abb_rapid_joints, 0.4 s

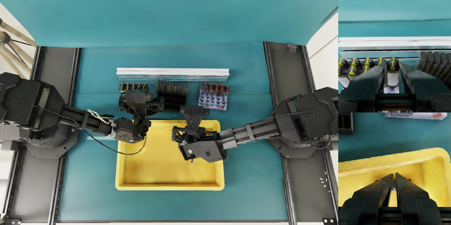R joints 12 28 6 -23 80 117, 2 -94 44, 47 -27 -84, -17 -96 21, 2. L joints -7 20 30 73 77 -141, 149 110 97, 93 -4 -35, -4 -100 3, 19. Camera -158 24 806, 29 -1 -96, 0 -100 1
T_ROB_R: MoveAbsJ [12.2,27.6,6.2,-23.3,80.3,117.4], vmax, fine, tool0;
T_ROB_R: g_MoveTo 1.6;
T_ROB_L: MoveAbsJ [-7.2,20.4,30.3,73.3,77.1,-141.1], vmax, fine, tool0;
T_ROB_L: g_MoveTo 18.9;

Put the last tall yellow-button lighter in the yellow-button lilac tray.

T_ROB_R: MoveAbsJ [12.2,30.7,7.2,-23.3,78.7,118.7], vmax, fine, tool0;
T_ROB_R: g_MoveTo 1.0;
T_ROB_L: MoveAbsJ [-7.2,21.0,30.1,73.3,77.0,-141.5], vmax, fine, tool0;
T_ROB_L: g_MoveTo 4.3;
